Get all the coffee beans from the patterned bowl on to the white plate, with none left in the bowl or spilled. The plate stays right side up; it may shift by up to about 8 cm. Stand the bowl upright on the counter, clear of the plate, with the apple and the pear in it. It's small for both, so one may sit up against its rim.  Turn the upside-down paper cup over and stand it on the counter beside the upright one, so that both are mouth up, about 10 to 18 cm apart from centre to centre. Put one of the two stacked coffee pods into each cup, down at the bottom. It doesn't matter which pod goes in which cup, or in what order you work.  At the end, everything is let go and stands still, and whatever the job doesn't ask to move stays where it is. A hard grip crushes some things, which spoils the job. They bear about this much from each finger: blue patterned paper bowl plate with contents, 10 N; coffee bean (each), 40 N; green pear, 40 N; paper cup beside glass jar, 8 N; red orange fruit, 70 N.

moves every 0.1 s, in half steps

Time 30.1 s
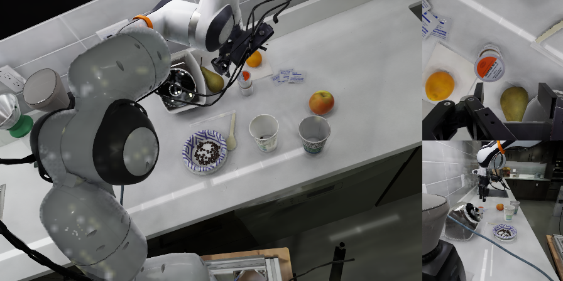C559 R469696413494599508428501431066e429596301

R499538520486498488500
R495534518487498491500
R494530515489498492500
R494526515490500493500
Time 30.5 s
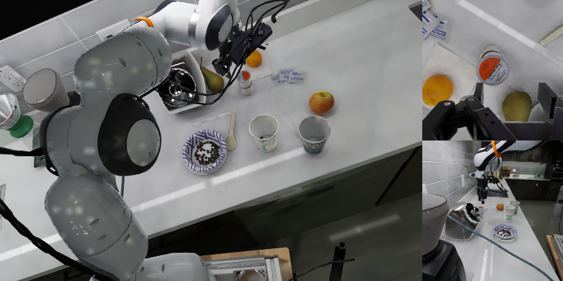C559 R469700415496600505429501429066e428599305

R495524513490500493500
R494524512490500493500
R494522511491500491500
R495518509493500492500
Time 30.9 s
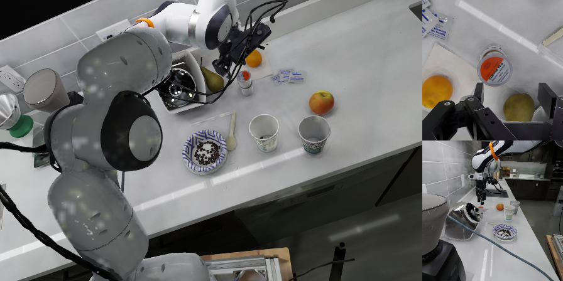C559 R469702416497600503429500429066e428601308

R495514506492500494500
R495510504494500495500
R495508504494500495500
R496506503494500495500
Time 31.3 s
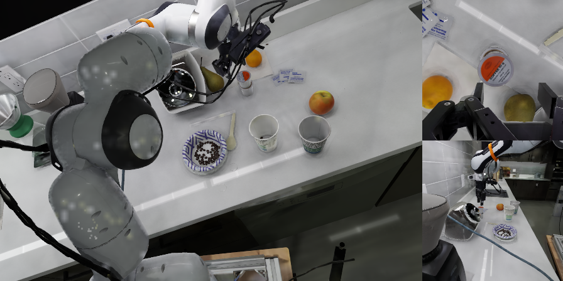C559 R469703417498600502430500429066e428602308

R496506503494502495500
R496506503496502495500
R496506503
R500504500
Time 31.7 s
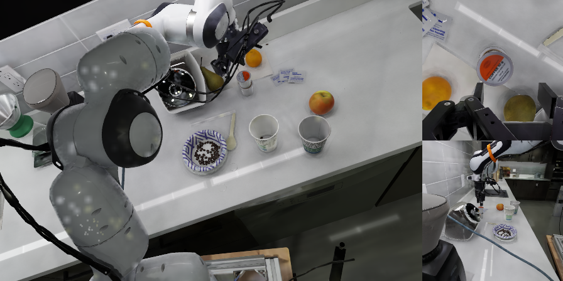C559 R468704417500600500429500429066e427603310

hold
R504498497
R504496497
R501496498
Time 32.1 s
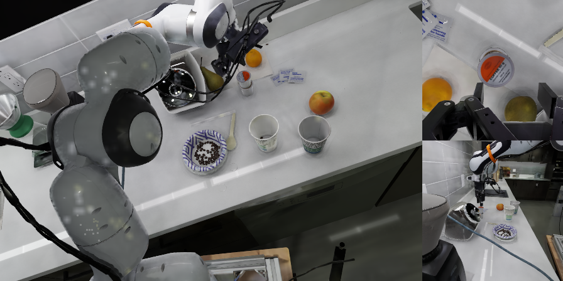C559 R468704417500600500429500430066e427603310

hold
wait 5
R508500497
R514500498
R521500499500502500500
